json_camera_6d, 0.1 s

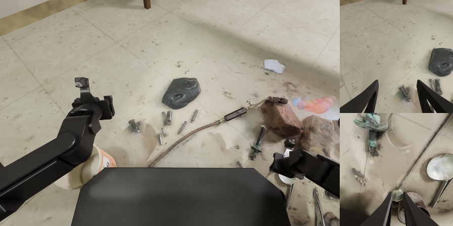R 440 238 638, -3 48 87, 92 35 -16, 17. L -238 -50 530, -6 -51 86, 100 -8 3, 58. Base. Camera 765, -1 -49 -87
{"right": {"position": [0.440, 0.238, 0.638], "rotation": [0.387, -0.800, 0.458, 0.922, 0.354, -0.160], "gripper": 0.017}, "left": {"position": [-0.238, -0.050, 0.530], "rotation": [-0.050, -0.857, -0.513, 0.997, -0.076, 0.030], "gripper": 0.058}, "base": [0.000, 0.000, 0.000]}

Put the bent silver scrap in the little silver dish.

{"right": {"position": [0.458, 0.255, 0.631], "rotation": [0.148, -0.901, 0.408, 0.989, 0.143, -0.043], "gripper": 0.011}, "left": {"position": [-0.238, -0.050, 0.530], "rotation": [-0.051, -0.857, -0.513, 0.997, -0.078, 0.031], "gripper": 0.059}, "base": [0.000, 0.000, 0.000]}
